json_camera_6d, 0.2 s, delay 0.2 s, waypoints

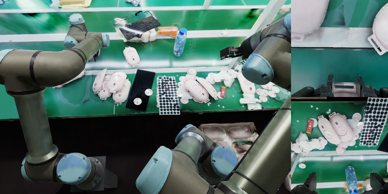R 360 -166 715, -5 2 100, -100 3 -6, 88. L -367 -258 1177, 0 49 87, -100 4 -2, 37. Camera 948, 1 -49 -87
{"right": {"position": [0.360, -0.166, 0.715], "rotation": [0.029, 0.999, -0.022, -0.998, 0.028, -0.055], "gripper": 0.088}, "left": {"position": [-0.367, -0.258, 1.177], "rotation": [0.045, 0.869, -0.493, -0.999, 0.038, -0.025], "gripper": 0.037}}

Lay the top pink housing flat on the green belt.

{"right": {"position": [0.360, -0.166, 0.715], "rotation": [0.029, 0.999, -0.022, -0.998, 0.028, -0.055], "gripper": 0.088}, "left": {"position": [-0.369, -0.239, 1.209], "rotation": [0.047, 0.862, -0.505, -0.999, 0.040, -0.026], "gripper": 0.000}}
